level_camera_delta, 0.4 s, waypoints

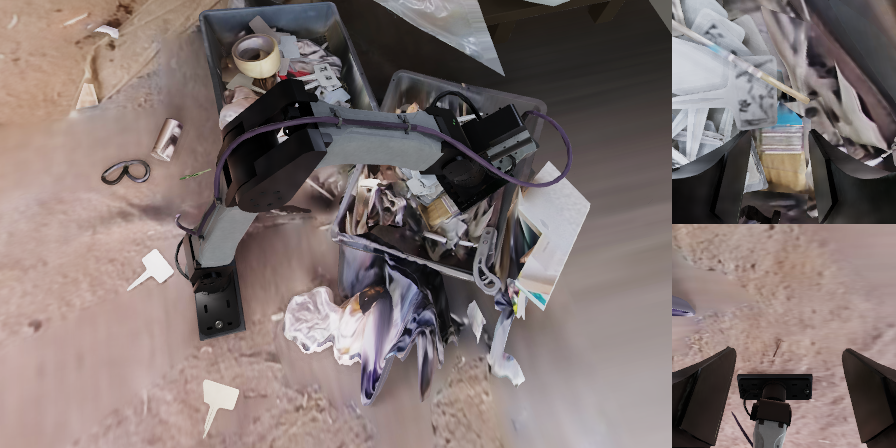R 136 473 -240, 44 89 10, 20 2 -98, 87. L 210 730 344, 44 87 23, 47 0 -88, 47. Camera 772, -3 93 36, 100 3 0

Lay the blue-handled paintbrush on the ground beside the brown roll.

R500500500 L492526496498500507501
